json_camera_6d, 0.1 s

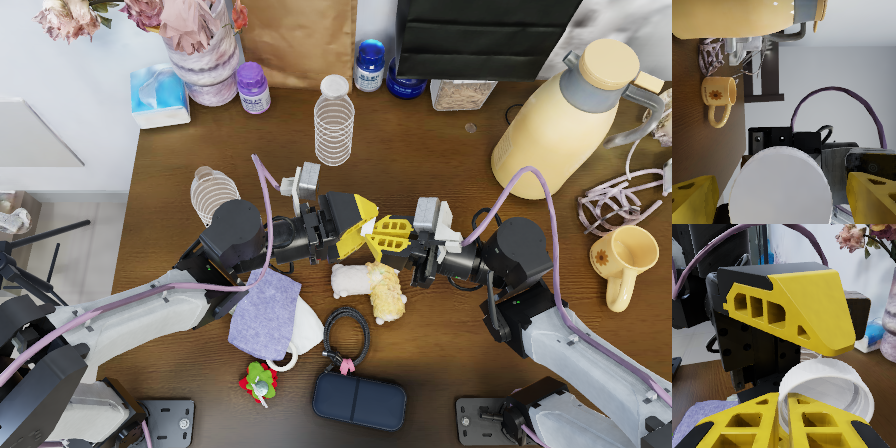R 52 16 669, -97 -24 8, 25 -89 38, 4. L 42 -3 676, 96 -23 13, 3 -39 -92, 63. Camera 852, 2 -37 -93
{"right": {"position": [0.052, 0.016, 0.669], "rotation": [0.016, -0.391, -0.920, 0.253, -0.889, 0.382], "gripper": 0.004}, "left": {"position": [0.042, -0.003, 0.676], "rotation": [-0.265, -0.890, 0.371, 0.028, -0.392, -0.919], "gripper": 0.063}}

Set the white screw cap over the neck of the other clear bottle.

{"right": {"position": [0.052, 0.017, 0.669], "rotation": [0.016, -0.391, -0.920, 0.253, -0.889, 0.382], "gripper": 0.000}, "left": {"position": [0.042, -0.003, 0.677], "rotation": [-0.265, -0.890, 0.371, 0.028, -0.392, -0.919], "gripper": 0.056}}
